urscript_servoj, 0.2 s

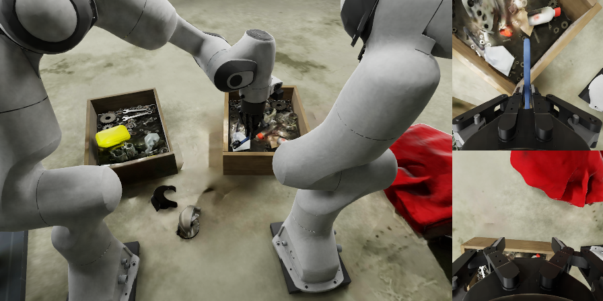R joints -12 -15 -25 -132 -7 117 17, 371 -578 322, 0 0 -100, -100 8 0, 85. L joints 2 16 -62 -124 22 131 -61, 297 -179 202, 4 0 -100, -84 -53 -4, 11. Camera -356 -4 794, 70 -10 -71, -14 -99 0
servoj([-0.2113, -0.2694, -0.4290, -2.2978, -0.1199, 2.0488, 0.3011]) # right
rq_move(0) # right
servoj([0.0410, 0.2880, -1.0867, -2.1724, 0.3856, 2.2904, -1.0632]) # left
rq_move(222) # left

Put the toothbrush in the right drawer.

servoj([-0.1069, 0.4871, -0.9609, -1.9513, 0.4799, 2.1840, -1.1155]) # left
rq_move(254) # left
